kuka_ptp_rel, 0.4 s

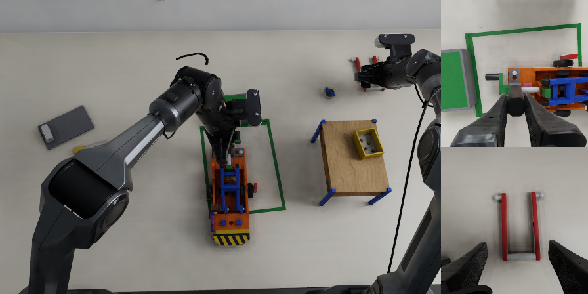R joints -15 135 -101 16 35 -28, 549 -414 44, 49 4 -87, 3 -100 -2, 78. L joints -36 128 -104 -16 65 58, 354 -24 100, 0 -26 -97, -100 -2 0, 22. Camera 3 3 850, 41 -1 -91, -2 -100 0

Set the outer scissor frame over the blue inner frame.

R: PTP_REL {A1 -0.05, A2 -0.03, A3 0.11, A4 0.21, A5 -0.12, A6 -0.30}
R: GRIP(78.9)
L: GRIP(0.0)
